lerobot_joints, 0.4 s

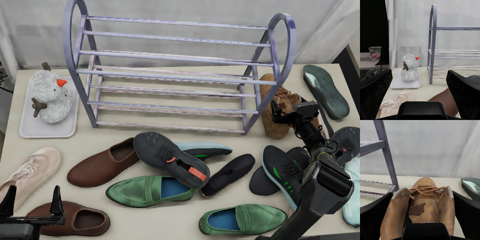R joints -39 124 -70 -65 -48 36, 507 -489 132, 95 14 -28, 15 -99 0, 99. L joints -2 2 -1 0 5 3, 183 296 257, 100 -3 2, -3 -100 -2, 100. Camera -3 6 1046, 43 -10 -90, -5 -99 9
{"right_j1.pos": -39.2, "right_j2.pos": 123.8, "right_j3.pos": -70.2, "right_j4.pos": -64.6, "right_j5.pos": -48.5, "right_j6.pos": 36.5, "right_grip.pos": 100, "left_j1.pos": -1.8, "left_j2.pos": 1.9, "left_j3.pos": -0.9, "left_j4.pos": 0.4, "left_j5.pos": 4.8, "left_j6.pos": 2.6, "left_grip.pos": 100}

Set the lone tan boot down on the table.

{"right_j1.pos": -41.0, "right_j2.pos": 120.9, "right_j3.pos": -66.6, "right_j4.pos": -65.7, "right_j5.pos": -47.9, "right_j6.pos": 36.9, "right_grip.pos": 100, "left_j1.pos": -1.8, "left_j2.pos": 1.9, "left_j3.pos": -0.9, "left_j4.pos": 0.4, "left_j5.pos": 4.8, "left_j6.pos": 2.6, "left_grip.pos": 100}
